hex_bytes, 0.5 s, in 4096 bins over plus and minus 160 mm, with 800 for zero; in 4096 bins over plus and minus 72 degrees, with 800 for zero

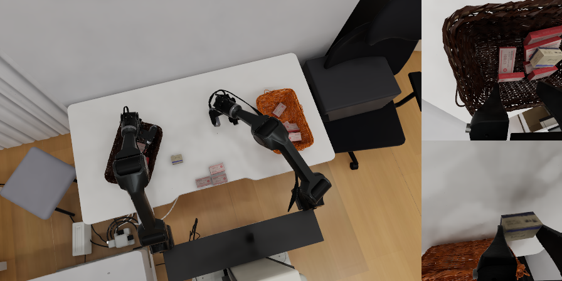R 115 1356 558, 33 92 22, -30 -12 95, 53. L -332 1298 404, -16 99 -3, -30 -7 -95, 61. Camera 1428, 0 96 29, 100 0 0

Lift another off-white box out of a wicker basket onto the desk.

8847DA9207F9814841DFA8D67C7A907F279D7EC774
